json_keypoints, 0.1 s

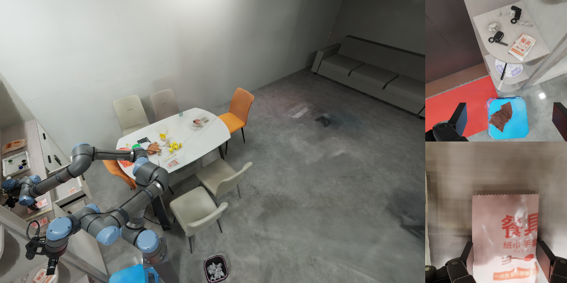R 849 -292 8, 0 0 -100, 40 -92 0, 68. L 378 363 426, 50 1 -87, -2 -100 -2, 88. Camera -242 836 1470, -21 -68 -70, -96 29 0
{"right": {"points": [849.6, -292.5, 127.7, 831.5, -251.8, 7.8, 866.7, -332.9, 7.6]}, "left": {"points": [318.6, 361.9, 530.5, 377.1, 309.3, 425.2, 379.0, 416.8, 427.4]}}

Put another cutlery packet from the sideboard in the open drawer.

{"right": {"points": [849.1, -293.4, 127.7, 836.0, -264.6, 7.8, 861.0, -322.1, 7.7]}}
